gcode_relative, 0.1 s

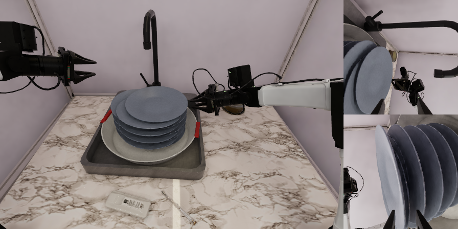R 455 -89 174, 25 89 -38, -14 -35 -92, 24. L 456 264 312, 60 -74 -31, 16 -27 95, 38. Camera -79 1 563, 77 -1 -64, 0 -100 2

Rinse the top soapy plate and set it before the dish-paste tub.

T1 G91 G1 X-1.6 Y5.3 Z-1.7 A-0.1 B0.1 C0.7 S24.4
T2 G91 G1 X-0.2 Y0.0 Z-0.5 A0.0 B0.0 C0.0 S38.3
